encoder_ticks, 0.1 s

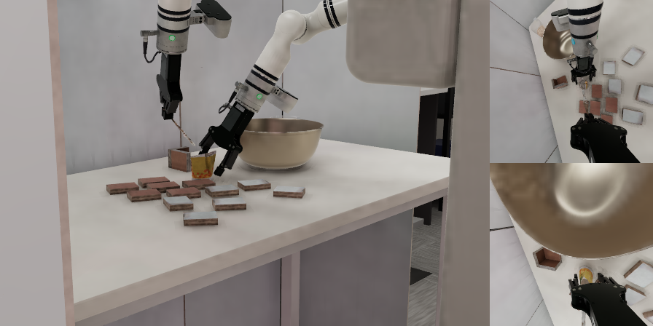R joints 56 117 -110 -35 55 41 112, 480 -26 40, 37 37 -85, -93 8 -36, 58. L joints -109 -90 47 -67 -38 -16 133, 481 89 154, 36 -19 -91, -85 33 -40, 7. Camera -524 913 326, 68 -70 -21, -72 -70 0
2688,3378,791,1651,2669,2519,3319,58,806,1028,2583,1282,1613,1871,3558,7

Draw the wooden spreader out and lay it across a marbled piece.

2690,3375,796,1654,2679,2519,3308,62,1050,1192,2277,1111,1633,2142,3673,0
